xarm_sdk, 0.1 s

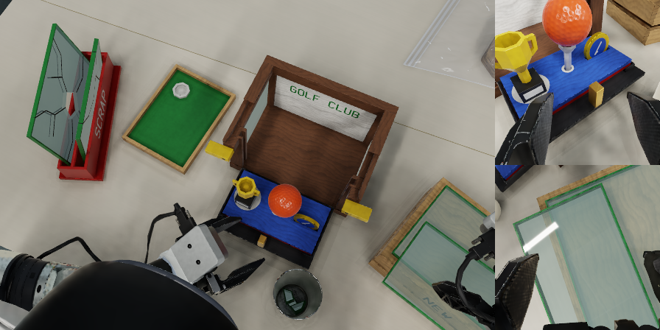R 295 -220 115, 15 47 -87, 83 -54 -15, 83. L 217 30 54, 79 -52 -33, -56 -83 -2, 57. Camera 99 -34 681, 32 17 -93, 46 -89 0
right.set_servo_cartesian([295.0, -219.6, 114.5, -170.3, -27.8, 52.2])
right.set_gripper_position(844)
left.set_servo_cartesian([216.8, 30.3, 53.8, -176.9, -70.4, -36.7])
left.set_gripper_position(580)

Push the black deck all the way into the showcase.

right.set_servo_cartesian([295.9, -221.1, 115.5, -171.2, -27.6, 52.6])
right.set_gripper_position(850)
left.set_servo_cartesian([210.5, 27.6, 53.1, -179.7, -70.1, -34.7])
left.set_gripper_position(588)
